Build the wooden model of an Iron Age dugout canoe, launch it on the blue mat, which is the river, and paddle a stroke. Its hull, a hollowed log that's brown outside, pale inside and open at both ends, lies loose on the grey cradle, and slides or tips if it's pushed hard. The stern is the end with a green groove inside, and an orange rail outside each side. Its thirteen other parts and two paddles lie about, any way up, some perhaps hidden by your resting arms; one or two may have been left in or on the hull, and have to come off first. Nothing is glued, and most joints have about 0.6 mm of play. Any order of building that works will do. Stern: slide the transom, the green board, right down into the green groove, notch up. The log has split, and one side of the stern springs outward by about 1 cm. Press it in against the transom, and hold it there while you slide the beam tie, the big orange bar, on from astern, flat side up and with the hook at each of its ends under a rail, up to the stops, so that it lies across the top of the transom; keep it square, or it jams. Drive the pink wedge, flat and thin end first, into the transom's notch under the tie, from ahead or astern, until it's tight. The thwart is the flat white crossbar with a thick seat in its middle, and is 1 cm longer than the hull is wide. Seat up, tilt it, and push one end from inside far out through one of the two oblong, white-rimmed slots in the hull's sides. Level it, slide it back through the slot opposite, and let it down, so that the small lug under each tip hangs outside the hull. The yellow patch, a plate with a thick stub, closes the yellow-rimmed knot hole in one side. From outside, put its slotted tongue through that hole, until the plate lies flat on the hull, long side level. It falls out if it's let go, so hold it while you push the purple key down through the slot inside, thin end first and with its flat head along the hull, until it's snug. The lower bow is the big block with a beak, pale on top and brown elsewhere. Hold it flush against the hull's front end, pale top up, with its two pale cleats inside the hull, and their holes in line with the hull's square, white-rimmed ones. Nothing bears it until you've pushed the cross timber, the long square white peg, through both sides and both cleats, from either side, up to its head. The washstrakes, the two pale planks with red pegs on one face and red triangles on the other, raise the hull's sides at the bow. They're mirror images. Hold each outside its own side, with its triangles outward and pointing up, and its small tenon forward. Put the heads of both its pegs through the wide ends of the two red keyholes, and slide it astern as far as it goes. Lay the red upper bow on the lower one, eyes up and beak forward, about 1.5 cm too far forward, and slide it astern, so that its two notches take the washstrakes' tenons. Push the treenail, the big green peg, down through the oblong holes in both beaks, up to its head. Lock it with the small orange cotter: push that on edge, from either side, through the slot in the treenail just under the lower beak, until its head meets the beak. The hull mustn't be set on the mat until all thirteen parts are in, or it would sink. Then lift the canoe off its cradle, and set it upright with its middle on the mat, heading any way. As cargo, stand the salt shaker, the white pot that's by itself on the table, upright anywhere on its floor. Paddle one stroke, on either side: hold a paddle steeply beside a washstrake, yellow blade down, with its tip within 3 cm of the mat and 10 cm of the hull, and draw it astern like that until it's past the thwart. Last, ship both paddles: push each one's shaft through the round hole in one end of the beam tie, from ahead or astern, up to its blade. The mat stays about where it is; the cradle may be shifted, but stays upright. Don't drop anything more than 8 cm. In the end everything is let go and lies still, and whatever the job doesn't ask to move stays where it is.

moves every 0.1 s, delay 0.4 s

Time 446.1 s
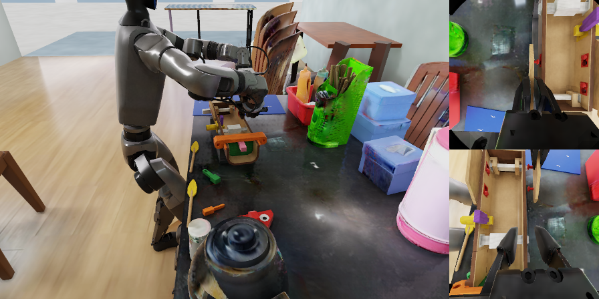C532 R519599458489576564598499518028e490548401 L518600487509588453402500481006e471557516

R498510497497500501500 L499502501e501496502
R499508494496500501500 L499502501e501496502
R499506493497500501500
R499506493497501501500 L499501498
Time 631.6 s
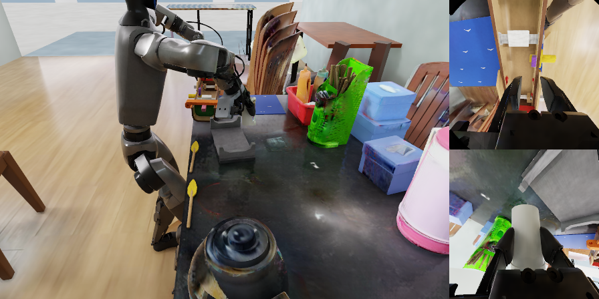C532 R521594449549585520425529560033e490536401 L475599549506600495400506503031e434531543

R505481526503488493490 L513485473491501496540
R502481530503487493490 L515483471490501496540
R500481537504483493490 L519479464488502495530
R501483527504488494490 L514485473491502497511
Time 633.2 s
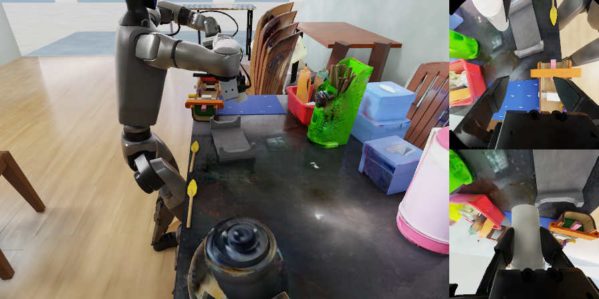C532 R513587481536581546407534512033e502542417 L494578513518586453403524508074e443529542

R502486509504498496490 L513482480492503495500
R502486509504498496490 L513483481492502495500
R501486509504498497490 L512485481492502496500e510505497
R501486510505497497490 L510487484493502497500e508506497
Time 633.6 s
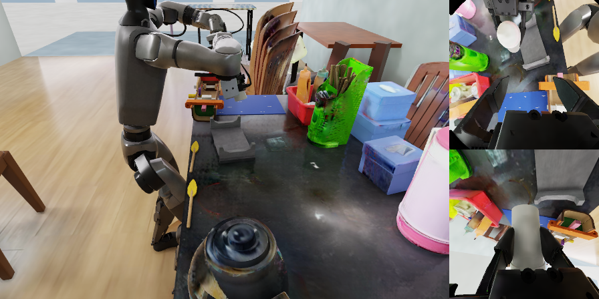C532 R513587481536581546407535511033e502542419 L499573504518580443405528509074e448529540

R501486510505497496490 L508488487495501497500
R502485510505498496490 L507489489496501497500
R503485510505498495490 L506490490496501498500
R502485510505498496490 L506490490496501498500
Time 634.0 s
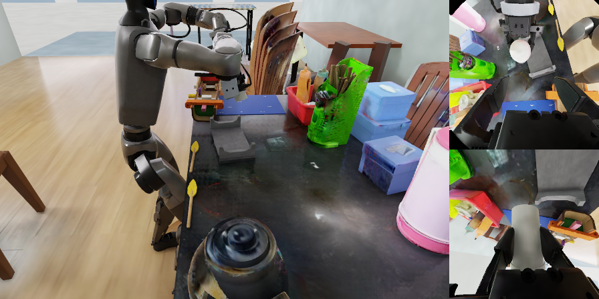C532 R513587481536581546407535511033e502542419 L503570498519574436406532509074e451530539

R501486510505498496490 L506491491496501498500
R502486510505498496490 L505491490496501498500
R501486510504498496490 L504492492497501498500
R501485510504498496490 L502493495
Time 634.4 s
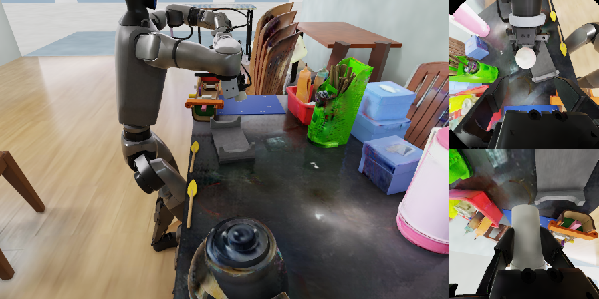C532 R513587481536581546407535510033e502542419 L505568495520572433406534509074e453531538

R501486509504498496490 L502494497
R500486510505497497490 L502494497
R501486510505497497490 L502494497
R501486510505498497490 L501494497
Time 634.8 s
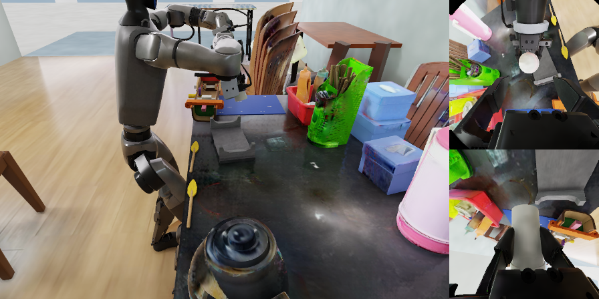C532 R514587481536581546407535511033e502542419 L506567493519570431407535509074e455531537

R503485509505498496490 L501495497
R502485509505498496490 L501495498
R501486510505498496490 L501496498
R502485510505498495490 L501496498
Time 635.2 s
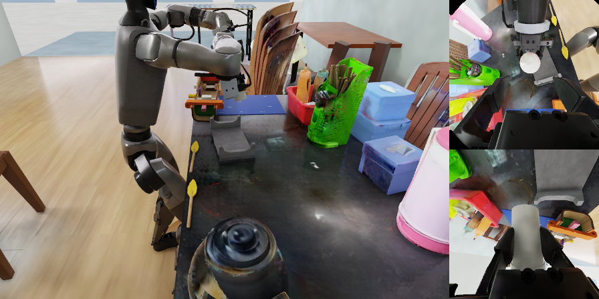C532 R513587481535582546407534510033e502542419 L506567493520570431407535509074e455531537

R502485510505498496490 L501496498
R501486510505498496490 L501496498
R501486510505498496490 L501496498
R501486510505498496490 L501496499
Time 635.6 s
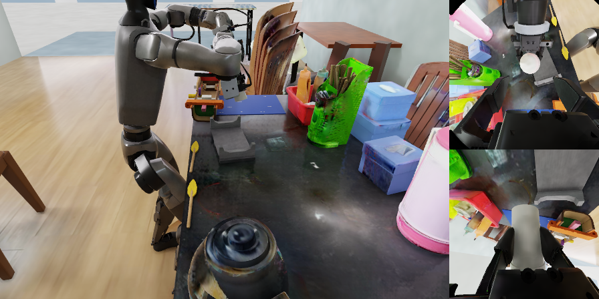C532 R513587481536581546407535511033e502542419 L506566493520569431407535509074e455531537

R500485511504497497490 L501497499
R500486510504497497490
R500486510504497497490
R501486510505498496490
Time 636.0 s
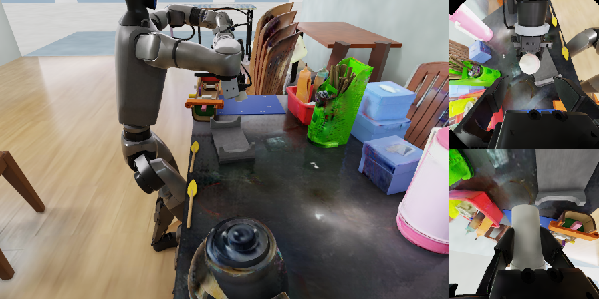C532 R514587481536581546407535511033e502542419 L506566492520569430407535509074e455531537

R501486510505498496490
R501486510505498496490
R501486510505498497490
R501486510505498497490
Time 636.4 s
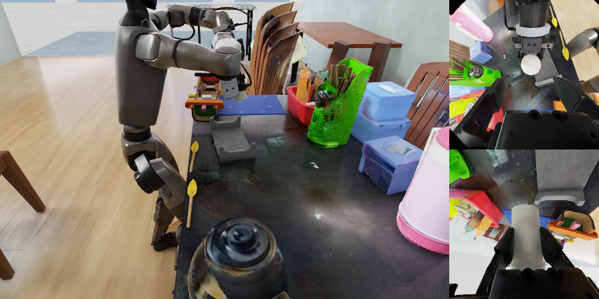C532 R513587481536581546407535510033e502542419 L506566492520569430407536509074e455531537

R501486510505498497490
R501486510504498497490
R501486510504498497490
R500488508504498497490
R500490507504498497490
R500490507504498497490
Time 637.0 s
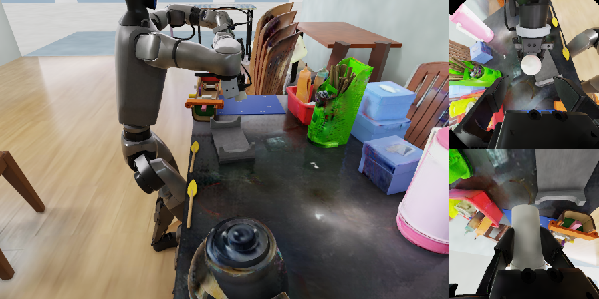C532 R513586482536581546407535510033e502542419 L506565492520569430407536509074e455531537

R501490507503499497490
R502489506503499497490
R501490506503499497490
R500490506503498498490
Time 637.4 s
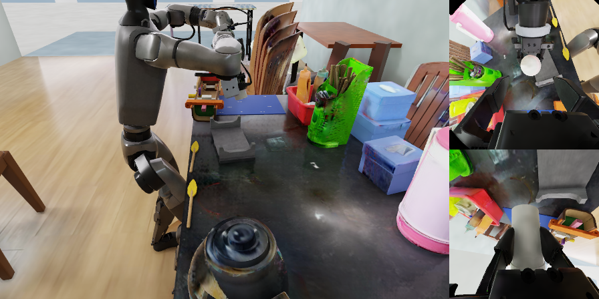C532 R514586482536580547407536510033e502542419 L506565492520569430407536509074e455531537

R501490506503498498490
R501490506503498498490 L501505497
R502490506503499497490 L502510494498500501500
R503489506503499497490 L504514492
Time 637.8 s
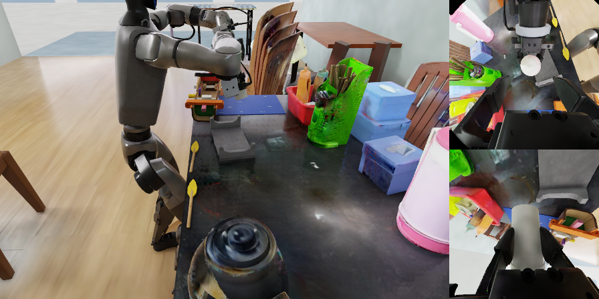C532 R514586482537580547407536511033e502542419 L506565492520569430407536509074e455531537

R503489507503499497490 L504517493498500501500
R502490507503499497490 L504516492
R502489507503499497490 L503516491
R501489507504499497490 L502511494
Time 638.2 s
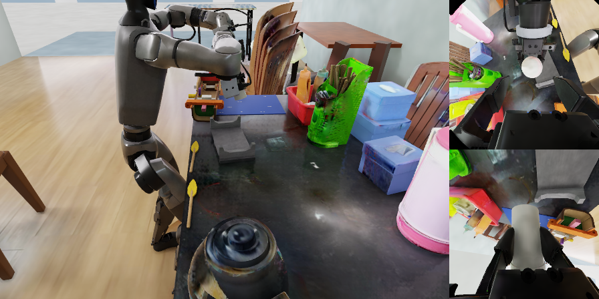C532 R513586482535581547407535510033e502542419 L507567490519568429407536509074e456532537

R500490507503498497490 L502511495
R501490507503498497490 L501510495
R501490506503499497490 L501511494
R500490507503498498490 L501510496
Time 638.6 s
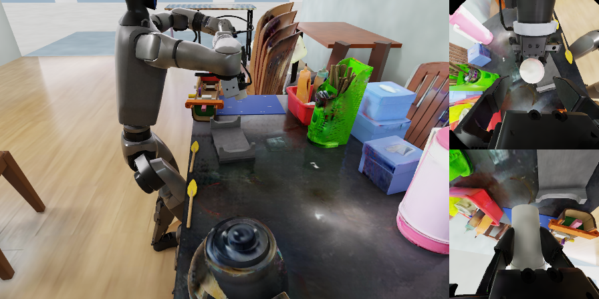C532 R514586482536581547407536510033e502542419 L508571487519567428407536508074e458534535

R500490507503498498490 L500510496
R500490507503498498490 L501509496
R501490507503499497490 L500508497
R501490507503499497490 L500507499
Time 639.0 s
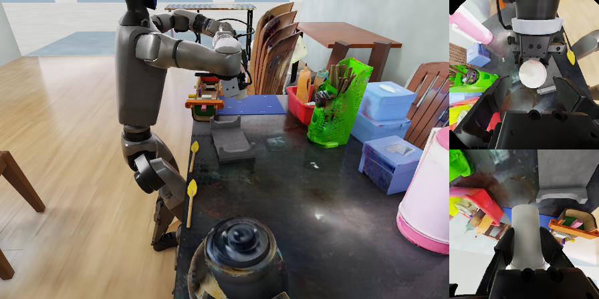C532 R514586482537580547407536511033e502542419 L509573485519567428407536508074e460535535

R501490507503498497490 L500507500
R500490507503498498490 L500506500
R500490507503498498490 L500505500
R501490506503499497490 L500504501
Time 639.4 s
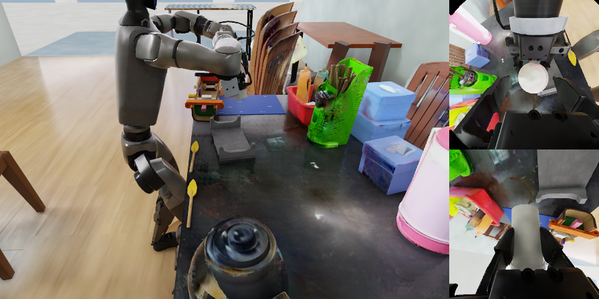C532 R514586482537580547407536511033e502542419 L509574483519567428407536508074e461536534

R500490507503498497490 L499504501
R500490507503498497490 L499504501501500501460
R501490507503498498490 L499504501501500501460
R500490506503498498490 L499504501501500501460
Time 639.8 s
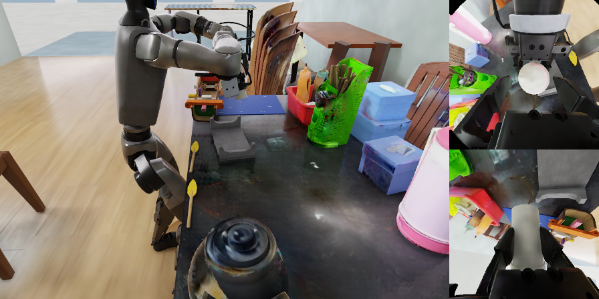C532 R514586482536581547407536510033e502542419 L509575483519567428407536508074e461536534

R500490506503499498490 L499503502500500501460
R501490506503499497490 L500503501500500500467
R501490507503499497490 L500502502500500500468
R501490507504498497490 L500502502501499500468
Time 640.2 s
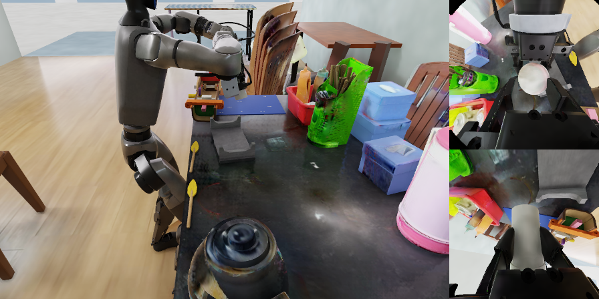C532 R514586482536581547407536510033e502542419 L509575482519567428407535509038e461536533

R501490507504498497490 L499502502
R500490507504498498490 L499503502
R501489507503498497490 L500502502
R501489507503499497490 L500502502
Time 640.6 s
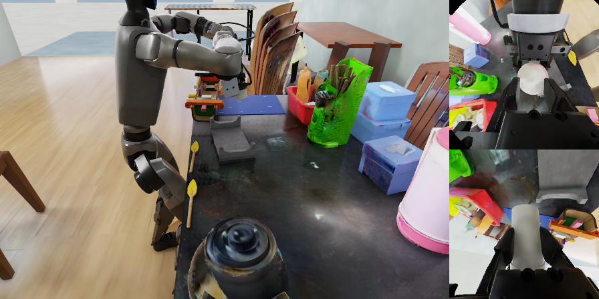C532 R514586482537580547407536511033e502542419 L509575482518567428407535509034e461536533

R501489507503499497490 L500502502
R501489507503499497490 L500502502
R501489507504498497490 L500502502
R501489507504498497490 L500502502
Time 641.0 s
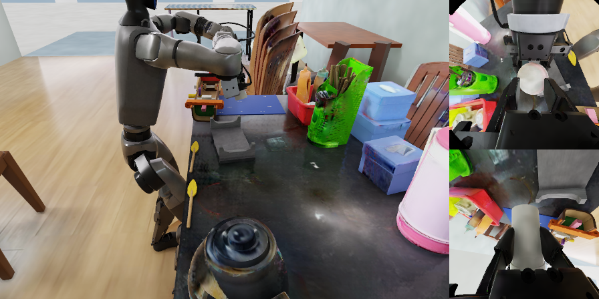C532 R514586482536580547407536510033e502542419 L509576482519567428407535509034e461536533

R501489507504498498490 L500502502
R501489507503499498490 L500501502
R501489507504499498490 L500501502
R501490507503499498490 L500502502
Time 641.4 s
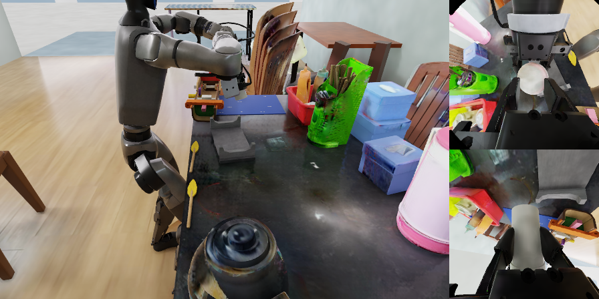C532 R514586482536581547407536510033e502542419 L509576482519567428407535509034e461536534

R501489507504498497490 L500502501
R501489507504499497490 L500502502
R501489507504498497490 L500501501
R501490507503499498490 L500501501
R501489507503499498490 L500502501
R501489507503499498490 L500501501
R501489507504498497490 L500501501
R501489507504498497490 L500502501
R501489507504498497490 L500502501
R502489507503499498490 L501501502
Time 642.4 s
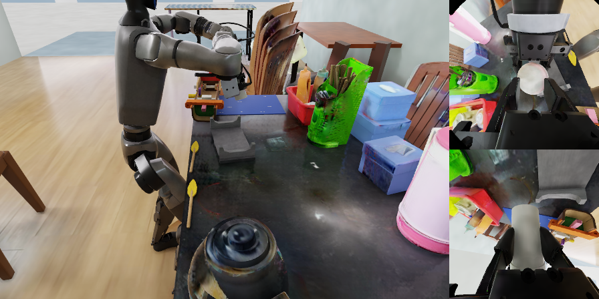C532 R513586482536580547407536510033e502542419 L509576482519567428407535508034e461536534

R501489507504499498490 L500501502
R501489507504499498490 L500501502
R501489507504498497490 L500501501
R501489507503499497490
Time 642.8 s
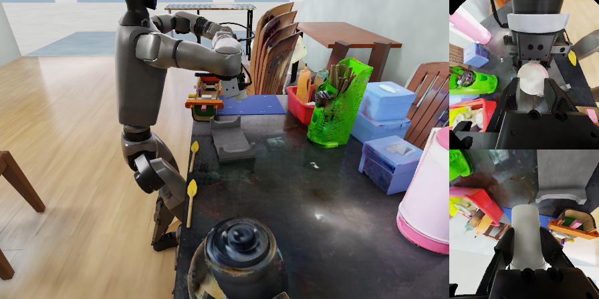C532 R513586482536581547407536510033e502542419 L509576482519567428407535508034e461536534

R501489507503499498536
R501490507504499498536 L500502501
R501490507504498498530
R500491506503498498511 L500498499
R502491505502499497500 L500498499
R502491505502499497500 L500498499
R501491505502499497500 L500498498
R500491506503498498500 L500498498
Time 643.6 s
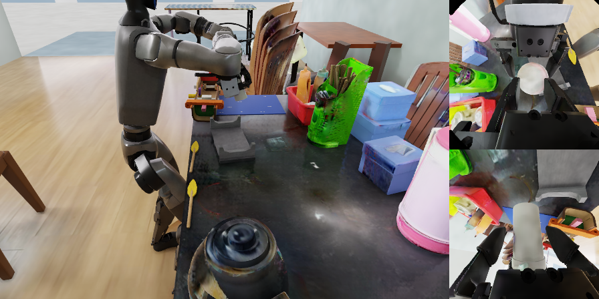C532 R513585483536580548407535510066e502542419 L509577483519568429406534508034e461536534

R497485502503498498500 L500498498
R493478498503498498500 L499499498
R491473494503499498500 L499499498
R488474494502498498500 L499498498
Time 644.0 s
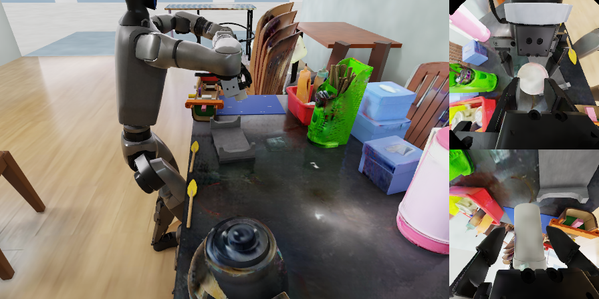C532 R514585482537580547407536511067e502541419 L509576483519568429406535508034e461536534

R488475493502498499500 L499498498
R488475493502497499500 L499498498
R485493488498499502500 L496497511499496503490
R481511485494501506500 L492497523500491506490
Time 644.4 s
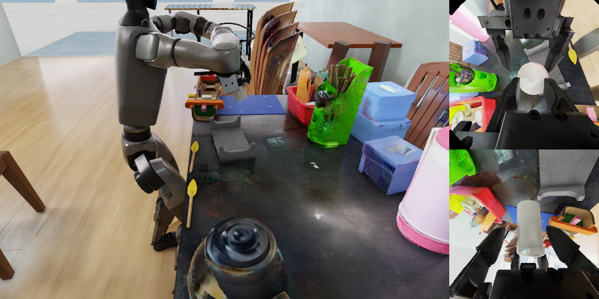C532 R513580480538579548408537512067e501538416 L509577483519568429406535508034e461536534

R482520485493502508500 L491497527500489507490
R481525486492501508500 L489500527500489507490
R479528489491500507500 L489500529500487507490
R479527492491499506500 L490501529500488507490
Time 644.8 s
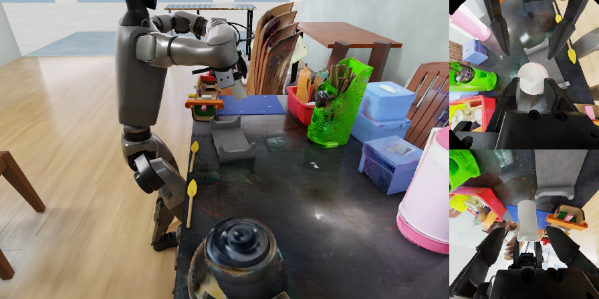C532 R509576475537580547407536511067e499535413 L509576486521568430406533505034e459536535

R477527494491498506479 L489505530501487507490
R475529495491497506479 L489506531500487506490
R475526497492496506488 L490508531501487506490
R475525492492498508500 L488508530500487507490
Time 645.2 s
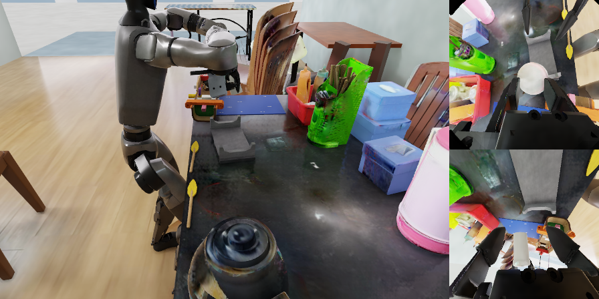C532 R503586470530588536405528511067e500537413 L506576498526571435404526489034e452534539

R475525488492500509500 L486508532500487507490
R476523487493501509500 L486508531499487507490e481505505
R475523487492500509500 L485507528499488507490e483505504
R474523485491499509500 L486503529500487506490
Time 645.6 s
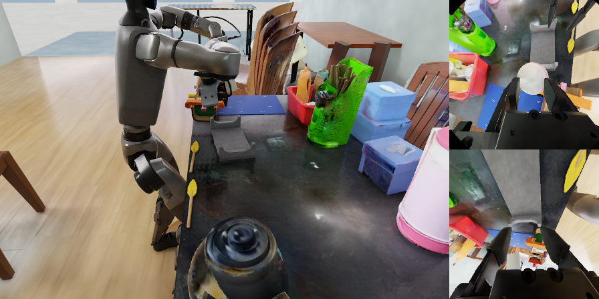C532 R495596468522594526403521506048e502542418 L502578509532574441405520474034e445533542

R474522486492499509500e497521503 L488499529501487505490
R474523485491497507500e496523505 L487502528500487506490
R473524487491495506500 L486503527499486507490
R476521489491494505500 L486504527499486507490
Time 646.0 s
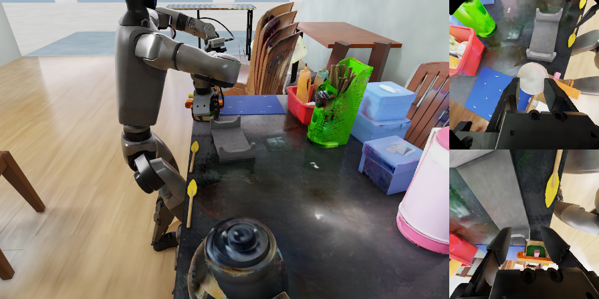C532 R487605462512598516401511507048e502548419 L497581520534577446409512459034e439534543

R486513493495495503500 L486506530499485508490
R495504498498497501500 L486509534500483508490
R498499501 L489508528500486506490
R497498502 L488510528500486505490
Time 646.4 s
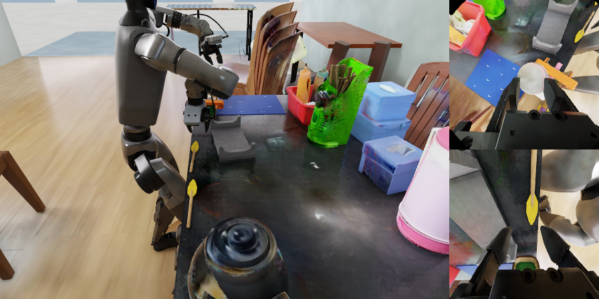C532 R478614456502600504400502505048e500555421 L493580530538579453417508445034e433532544

R496497502501497501500 L489512528500487505490
R496497502501497501500 L489512530501486505490
R496497503501497501500 L490511525502489505490
R496497503502498501500 L491510519501491504490
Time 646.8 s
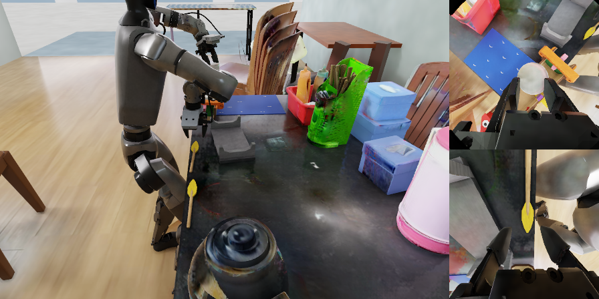C532 R476617455502600500400502504048e500558422 L489582541540583460427503432034e431532544

R496497503 L492510516501493504490
R496497502 L493509513501494503490
R497497503502497501500 L494507510501495502490
R497497503 L494507509500496502490
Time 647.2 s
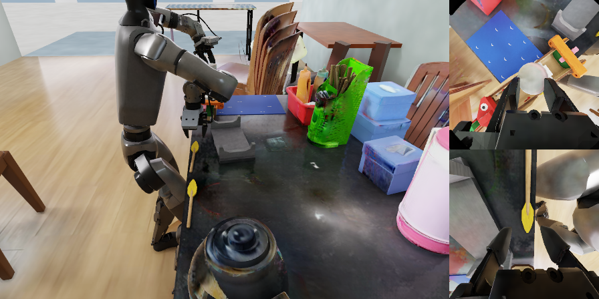C532 R476617455502600500400502503048e500558422 L486586549541585468437501422034e430533544

R498497503 L495506509500496502490
R498497504 L495506509500496502490
R498497504 L495506507500496502490
R498497504 L496506505500497502490
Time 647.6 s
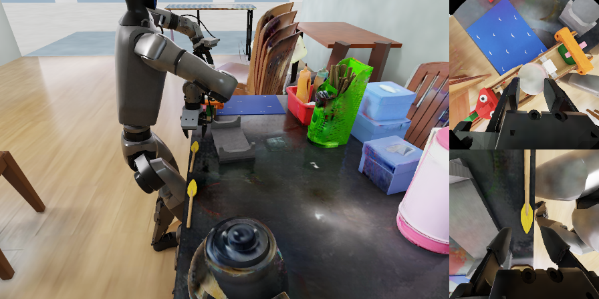C532 R476617454501600500400501503048e500558422 L484588553541587471442500419034e430533544

R498497504 L497504503
R498497504 L498503502
R498497504 L497503501
R498497504 L497503501
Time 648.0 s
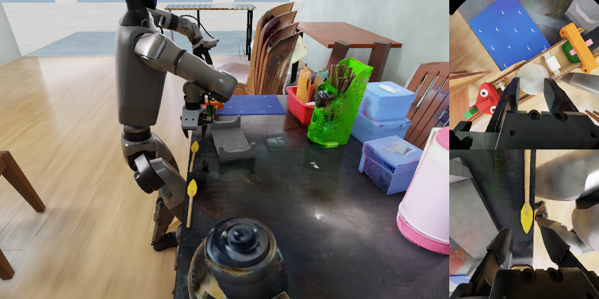C532 R476617454501600500400501503048e500558422 L483589556541588474445500416034e430534544

R498497504 L497503500
R498497503 L497503501
R498498502 L497503500
R498499501 L497503501
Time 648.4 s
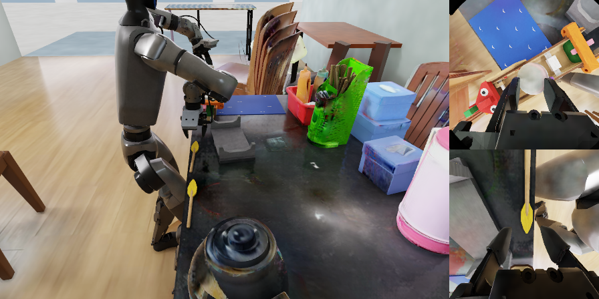C532 R476617454501600500400501503048e500558422 L483589557540588474446500416034e431534544

L497503501
L497503501
L497503501
L498502501
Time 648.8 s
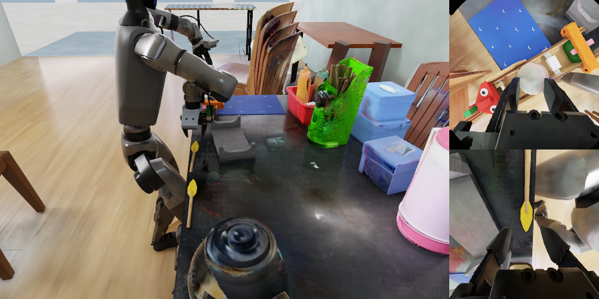C532 R476617455501600501400501501048e500558422 L483589557540588474446500416034e431534544

L498502501
L497503501
L498503501
L498503501
L498502501
L497502500
L497502500
L498502500
L498502501
L498502501
L498502501
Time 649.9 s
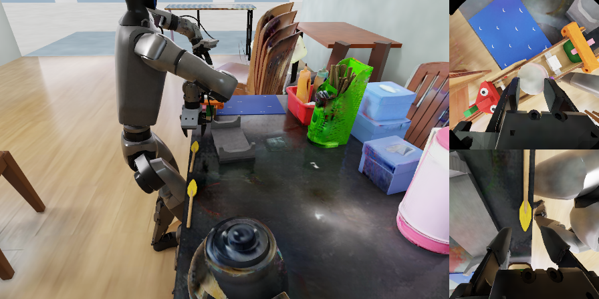C532 R475617455501600501400501501048e500558422 L483589557540588474446500416034e431534544

L498502501
L498503501
R500508500500500501490 L497509501
R500517499499501502490 L496515501
R502524499499501501494 L496520501
R504525500500500500500 L497520501
R504520500 L497520502
R504515499 L497520502500498501490
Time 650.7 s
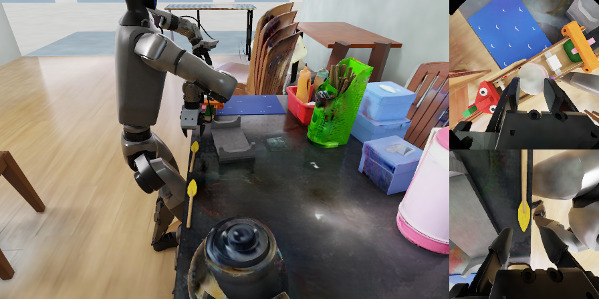C532 R474618455498600501400498501042e500559422 L482591557540588474446500416034e431534544

R503510499 L497519502
R502507498 L498517502
R501505498 L497512502
R501503498 L498511502
